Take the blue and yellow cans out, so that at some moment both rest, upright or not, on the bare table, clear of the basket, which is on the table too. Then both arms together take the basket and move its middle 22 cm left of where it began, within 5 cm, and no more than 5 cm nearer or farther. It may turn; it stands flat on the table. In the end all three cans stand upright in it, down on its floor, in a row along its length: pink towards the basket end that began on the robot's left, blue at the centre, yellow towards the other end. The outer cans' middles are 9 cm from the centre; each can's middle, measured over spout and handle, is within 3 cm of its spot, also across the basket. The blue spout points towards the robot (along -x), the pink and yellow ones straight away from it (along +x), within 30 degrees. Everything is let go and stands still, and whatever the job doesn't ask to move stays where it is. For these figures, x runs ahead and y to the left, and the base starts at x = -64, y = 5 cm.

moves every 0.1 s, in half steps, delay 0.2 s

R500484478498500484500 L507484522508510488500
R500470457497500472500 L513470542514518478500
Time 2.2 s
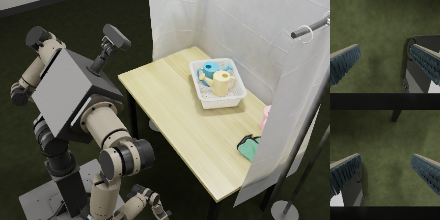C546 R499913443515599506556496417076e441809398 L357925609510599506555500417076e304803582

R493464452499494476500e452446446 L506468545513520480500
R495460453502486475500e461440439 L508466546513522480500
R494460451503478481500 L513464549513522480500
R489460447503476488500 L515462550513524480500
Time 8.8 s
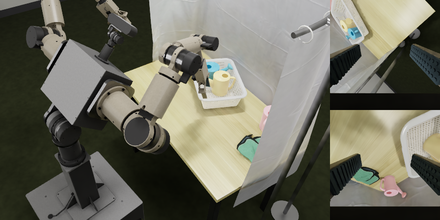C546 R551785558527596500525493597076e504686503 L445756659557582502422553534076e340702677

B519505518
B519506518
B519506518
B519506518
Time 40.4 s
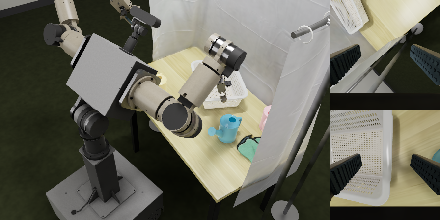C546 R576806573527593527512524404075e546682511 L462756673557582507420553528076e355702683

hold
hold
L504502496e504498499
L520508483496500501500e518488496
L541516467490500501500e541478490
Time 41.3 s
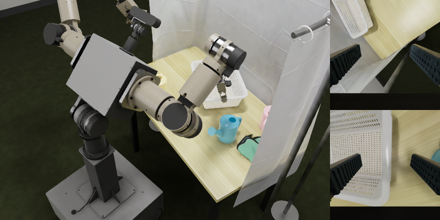C546 R576806574527593527512524404075e546683511 L473760664556583500419555522076e366696680

L599564438487488504500e619478452
L603572442487486501500e620488442
L602580449492484500500e619498435
L596582455496482499500e615510428
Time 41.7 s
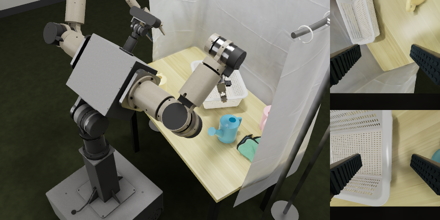C546 R576806574527593527512524404075e546683511 L495772650555583495417555509076e390691670

L588582460499484496500e605520426
L581578467500486494500e593528426
L571570472501486493500e579532429
L558560476506490492500e565534435
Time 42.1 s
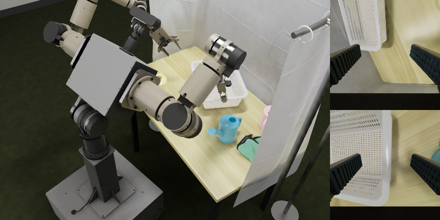C546 R576806573527593527512524404075e546683511 L517789641558581499419558496076e414693655

L545548480504492493500e548530446
L531534486503494494500e534524460
L516520493e517514477
L506508497e507506493
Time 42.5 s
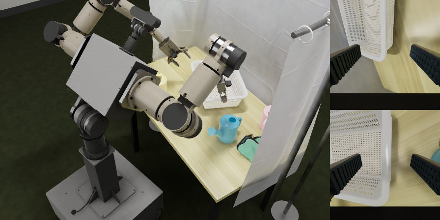C546 R576806573527593527512524404075e546683511 L529800636563577506423564492076e427699642

hold
hold
hold
hold
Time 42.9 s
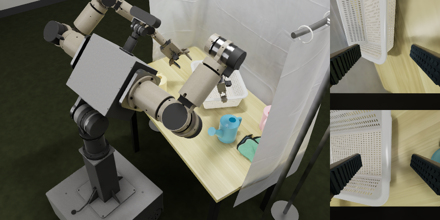C546 R576806573527593527512524404075e546683511 L531802635564577507424564492076e430701640

R503504500500500500494 L506510500500500500494
R506508500500500500494 L514518500499500499494
R506510500501500501490 L517522500499500499490
R506510500501500501494 L516524501500500500493
R506510500 L516522501
R506510500 L517522500
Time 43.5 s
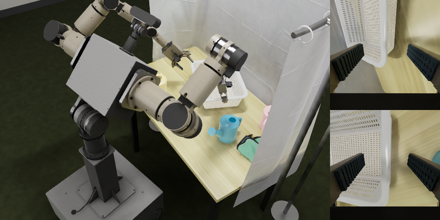C546 R577808573526593527511525404065e548684512 L534806635564576507424565491066e432706640

R506510500 L517522500
R503506500500502500500 L508514500
R503512503500502500495 L508514500500500500496
R506520506500500500495 L514518500501500499495
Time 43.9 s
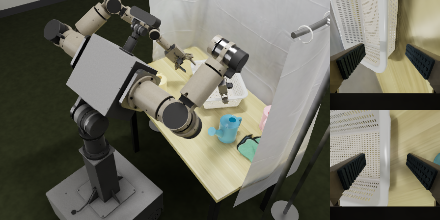C546 R578809574526593527511525404065e549685512 L537810635564576507424565491066e435711640

R506520506 L513518501
R506518506 L513516501
R504516504 L511514500
R503516503 L508512500
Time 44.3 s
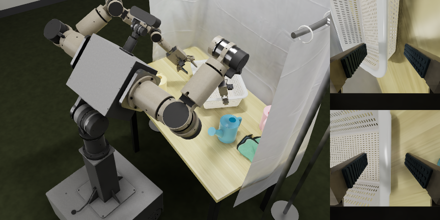C546 R579813575526593527511525404061e550687515 L540813636565576507425565491062e437714639

R503514503 L507510501
R503512503 L506510500
R501506501500500500494 L503506500500500500494
R500502500500500500494 L500502500500500500494
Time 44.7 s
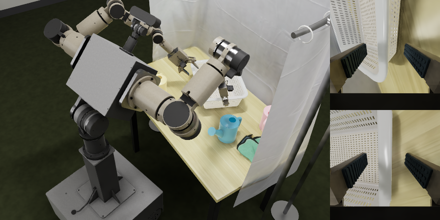C546 R580816576526593527511525404061e551689516 L542816636565576507425565491062e438717639

R500500500500500500488 L500500500500500500488
R500500500500500500488 L500500500500500500488
R500502500500500500488 L500500500500500500488
R500502500500500500488 L500500500500500500488
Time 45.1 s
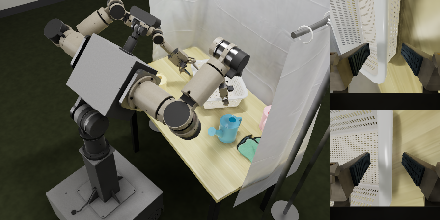C546 R580816576526592527511525404050e552690517 L542816636565576507425565491051e438718639

R500500500500500500488 L500500500500500500488
R500500500500500500488 L500500500500500500488
R500500500500500500488 L500500500500500500488
R500500500500500500488 L500500500500500500488
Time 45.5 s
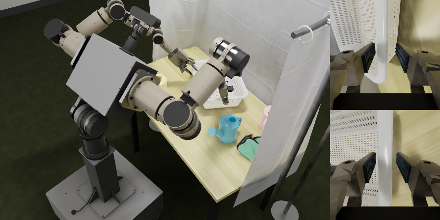C546 R580816576526592527511525404031e552690517 L542816636565576507425565491031e438718639

R500500500500500500488 L500502500499500501488
R501502499500500500488 L500502500499500501488
R500502497500500500489 L499502499500500500489
R500502497499500499494 L499504499501500501494
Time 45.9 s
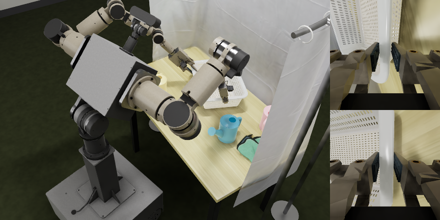C546 R580816576526592528511526404021e552690517 L543815636565576507425565491021e438718639

R501502499499500499494 L499504501501500501494
R500494500500500500494 L499496501500500500494e497498508
R500486500500500500504 L497488500500500500504
R501474499 L500474500
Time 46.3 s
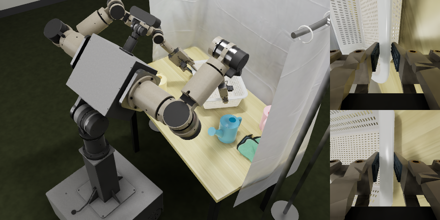C546 R580816576527592528511525404021e551689517 L542815636565576507425565491020e438718639

R501464499 L500464500
R501478501 L500480503
R501496501 L500496503
hold
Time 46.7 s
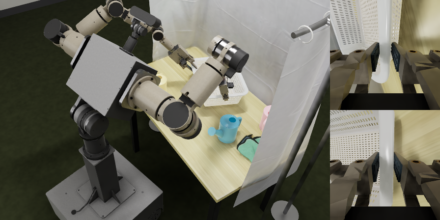C546 R580810576527592527511525404021e550686514 L542810636565576507425565491020e437714639

hold
R493476524499494501500 L475476517500494503500
R483450551499486501500 L449452534500488503500
R480446562500486500500 L446444543501486501500
R480448562500486500500 L446448543501484501500
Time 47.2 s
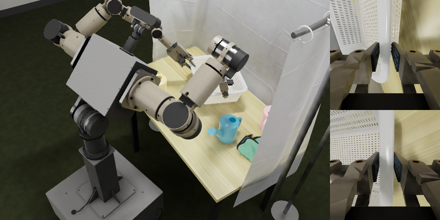C546 R578805581525593528516525404021e549686514 L537805639563577510424564487020e434708639

R486474545501488499500 L460474531501488499500
R493500530501494499500 L476498518501494499500
R493508524500494500500 L479506516501494501500
R493508524500494500500 L477506517501494501500
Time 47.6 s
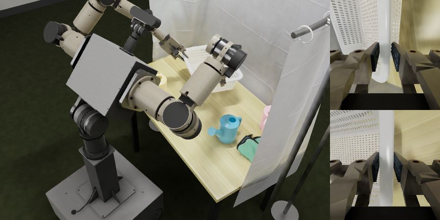C546 R574799592523593530525525406021e548687516 L528799646562576516426564480020e428697638

R493506524500494500500 L479506516500494500500
R492506523500494500500 L479506516500494500500
R493508521500494500500 L480508514500494500500
R493510521 L482510516501494501500
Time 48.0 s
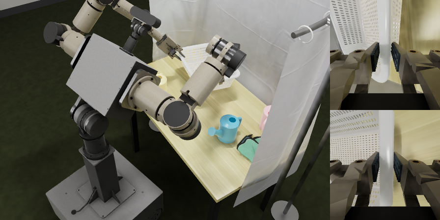C546 R572800597521593532530525408021e549690519 L524800649561577519427564477020e426696636

R492512523500496500500 L480512514501494501500
R493510524500494500500 L480510514
R494510523500494500500 L480510514500496500500
R493512521500494500500 L480512514500494500500
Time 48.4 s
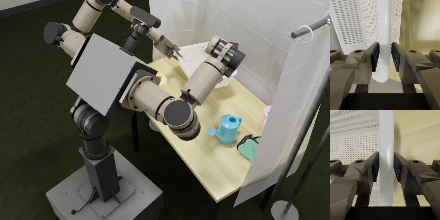C546 R571802602520593533533525409021e549692522 L520802651561577522428564474020e426695635

R494508517 L486508511
R494508517500496500500 L486508511501496501500
R494510520500494500500 L482510513501494501500
R493512521500494500500 L482512513500494500500
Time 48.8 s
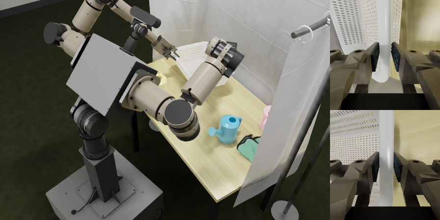C546 R569804606518593533536525410021e549696525 L517804654560577524429564471020e426694635

R492512523500494500500 L482512513500494500500
R493512524499494499500 L480512514500494500500
R494512523500494500500 L482512516500494500500
R494510517 L484510513
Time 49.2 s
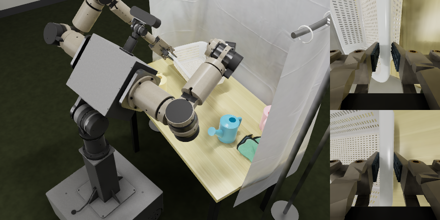C546 R567807612517593534541525412021e549700529 L512807657559576527431564468020e426694633

R494510517499496499500 L484510510501496501500
R493512521499494499500 L483514511501494501500
R494514523 L484514513500496500500
R493514521500494500500 L483516511500496500500
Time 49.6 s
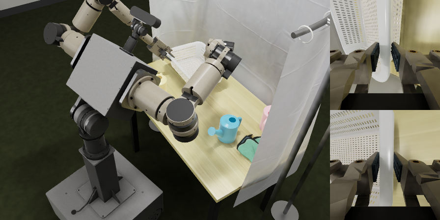C546 R566809616515593534543525413021e549704532 L509809659558577529432564465020e427694633

R493514521500494500500 L483516511501494501500
R493514521500494500500 L483514511501494501500
R494510514 L487510510
R496512513500496500500 L489512509500498500500
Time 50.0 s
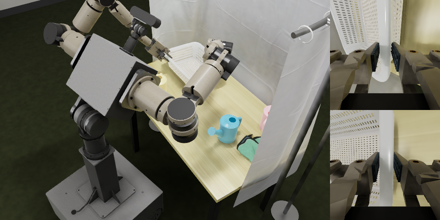C546 R564812621514593535547525415021e548709535 L506812662556577531433564463020e428695632

R496516518 L486518509499496501500
R497514511 L490516507
R499510501 L496510501
R501504499500500500533 L499504499500500500534
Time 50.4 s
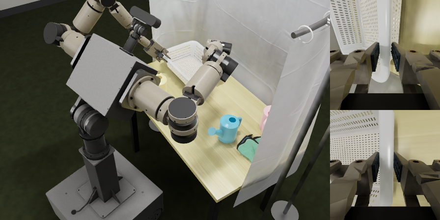C546 R563815624513593535549525416021e548714537 L504815664555577532434564461020e429697632

R501500499500500500533 L497504500500500500534
R500500500500500500523 L499502501500500500523
R500500500500500500505 L500500500500500500506
R500502500
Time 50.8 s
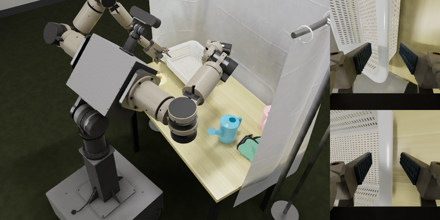C546 R563816624513593535549525416050e548714537 L503816664555577533434564461050e429697632

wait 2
R494460486500500500508 L475468486500500500508
R489418469500500500508 L450434470500500500508
R494408483501500499521 L501418493501500499521
R500416500501500499517 L554416517501500499517
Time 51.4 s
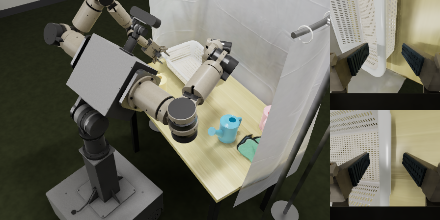C546 R562810621513593535549525416057e547709536 L499811661555577532434564461057e426693631

R501420501500500500510 L566416518500500500510
R501418501 L566418518
R500454503 L537454511
R500492503 L508490503
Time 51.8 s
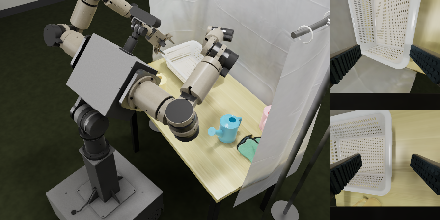C546 R562789620513593535549524416075e545699531 L510791664554577533433563461076e419686630

hold
hold
hold
L484490496501504501500e484488504
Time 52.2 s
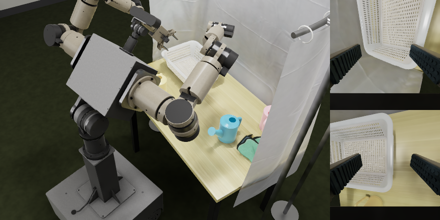C546 R562788620513593535549525416075e544698530 L511789665555577533434564461076e417685631

L445460487504512507500e443458509
L404430475510522513500e398434512
L388416465517530511500e373432509
L401426466517530508500e377448505
L435452478511520503500e417470502
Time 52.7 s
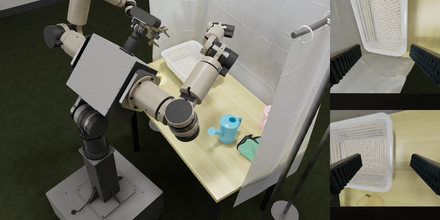C546 R562788620513593535549525416075e544698530 L496779660553579530424560475076e404676633

L477480492504506499500e467490499
L499496499
hold
hold
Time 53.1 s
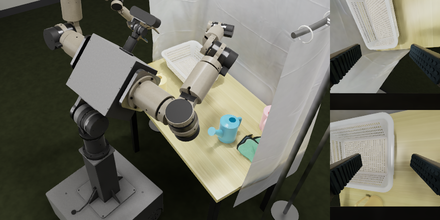C546 R561788621513593535549525416075e544698530 L484771657555578530421560488076e388670633

hold
R506500494e501496496
R524500479497498494500e504486487
R547498456494498489500e507476476
R564498436493498487500e509466463
R579496415492498486500e510458453
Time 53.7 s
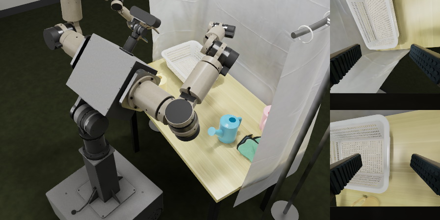C546 R567788615517593533551521417075e545695527 L484771657555578530421560487076e388670633

R588496393492500486500e511452441
R589496374490502487500e510450431
R584496357489504489500e507452425
R568498347492506491500e503452418
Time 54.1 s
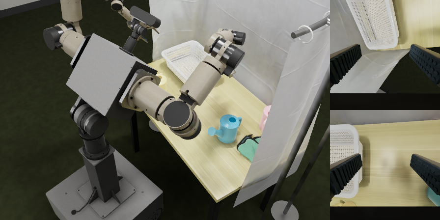C546 R585788592526593526554509416075e547686515 L484771657555578530421560487076e388670633

R550502343494508497500e500456412
R531506345494508503500e500464409
R509510356496508504500e497470412
R489516373500508506500e494476415
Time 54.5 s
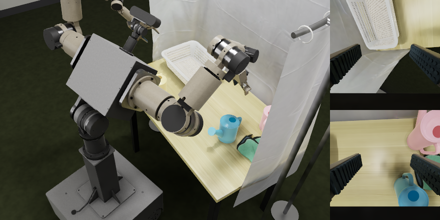C546 R596789562530593520550502414075e548677499 L484771657555578530421560488076e388670633

R475518392501508510500e496484422
R468518414503506511500e496490431
R468516436504504507500e494494443
R472512458503504506500e494496458
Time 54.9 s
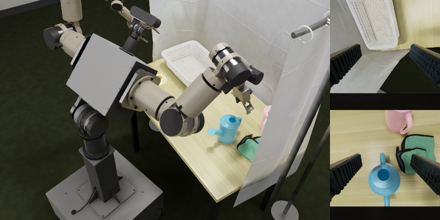C546 R593793535525595518546505411075e547673481 L484771657555578530421560488076e388670633

R483506477e499498476
R494502492e499500490
hold
hold
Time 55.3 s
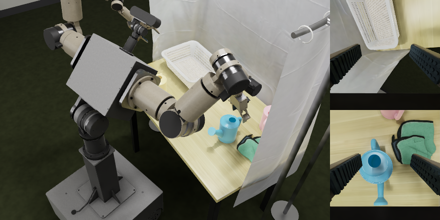C546 R588795526522596519544508410075e547672473 L484771657555578530421560488076e389670633

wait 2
L513486487e504500487
L541456453503498500500e513500462
L554440418501500499500e520502443
L541456422e514502455
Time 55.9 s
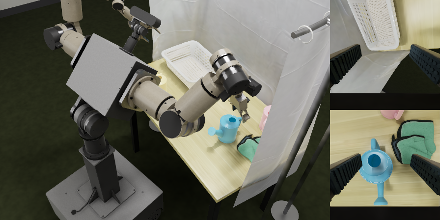C546 R588795526522596519544508410075e547672473 L488767652554578531421560487076e390670630

L516484467e507502482
L503498494
hold
hold
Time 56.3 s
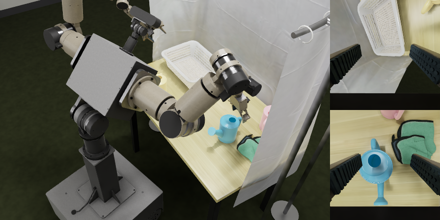C546 R588795526522596519544508410075e547672473 L493761642555578530421560487076e391670624

hold
B501505505
B502510510
B502514515
B503518517
B503519519
B502519519
